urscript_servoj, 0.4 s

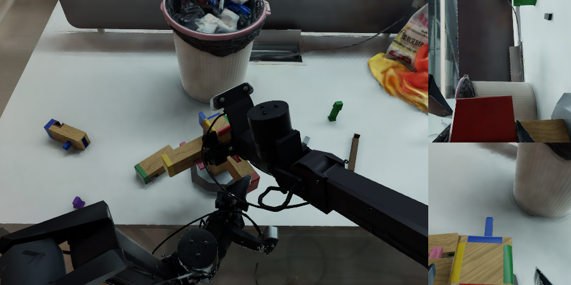R joints 38 94 70 -2 5 2, 409 6 201, 72 49 -49, 56 -83 0, 74. L joints -61 114 38 79 -34 92, 313 -41 135, 90 -44 0, 0 0 -100, 44. Camera -2 12 716, 58 2 -81, 6 -100 2
servoj([0.6666, 1.6437, 1.2142, -0.0380, 0.0872, 0.0268]) # right
rq_move(40) # right
servoj([-1.0684, 1.9982, 0.6620, 1.3713, -0.5997, 1.6140]) # left
rq_move(128) # left

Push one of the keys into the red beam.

servoj([0.6334, 1.5587, 1.3395, -0.4740, 0.0792, -0.1120]) # right
rq_move(155) # right
rq_move(169) # left
